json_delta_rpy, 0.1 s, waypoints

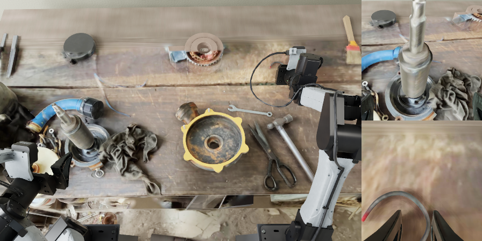R 587 -367 13, 81 -1 -59, -1 -100 0, 30. L 186 334 240, 87 -18 -45, -16 -98 9, 90. Camera -3 9 870, 40 1 -92, 0 -100 -2

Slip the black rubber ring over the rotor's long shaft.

{"right": {"position": {"x": -5.0, "y": -7.5, "z": -12.2}, "rotation": {"roll": 0.0, "pitch": 1.3, "yaw": 0.3}, "grip": 0.25}, "left": {"position": {"x": -9.5, "y": 6.6, "z": 20.8}, "rotation": {"roll": 4.9, "pitch": 2.1, "yaw": 0.8}}}
